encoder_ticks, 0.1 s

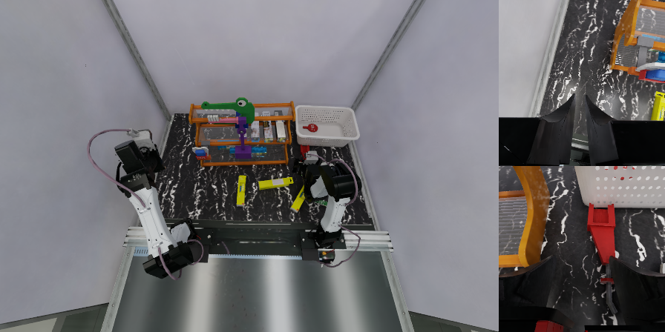R joints 11 113 23 76 9 3, 407 -248 36, 97 4 -24, 4 -100 -1, 78. L joints 28 55 70 -51 12 9, 246 402 297, 80 19 -57, 23 -97 0, 14. Camera -152 17 975, 49 2 -87, 3 -100 -1
2173,3331,2310,2911,2146,2079,78,2363,2676,2845,1468,2189,2147,14

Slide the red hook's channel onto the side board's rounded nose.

2171,3310,2313,2865,2164,2081,77,2363,2676,2845,1468,2189,2147,14
